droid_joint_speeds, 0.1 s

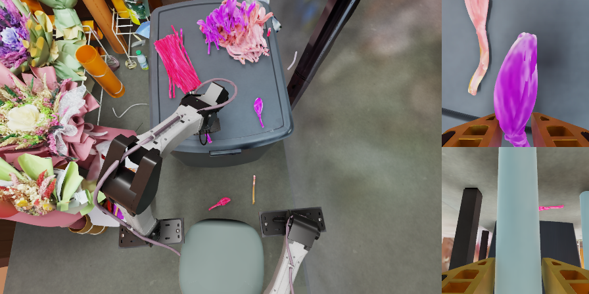R joints 154 197 139 -80 15 -17, -235 -70 -287, 75 -9 -65, 6 100 -6, 35. L joints -35 109 75 -45 -12 -38, 343 39 55, 29 6 -96, 9 -100 -4, 20. Camera 2 -2 822, 32 -2 -95, -8 -100 -1

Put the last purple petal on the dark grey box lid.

[0.00, 0.00, 0.00, 0.00, 0.00, 0.00, 1.00, 0.18, 0.35, 0.40, -0.02, 0.22, 0.55, 1.00]
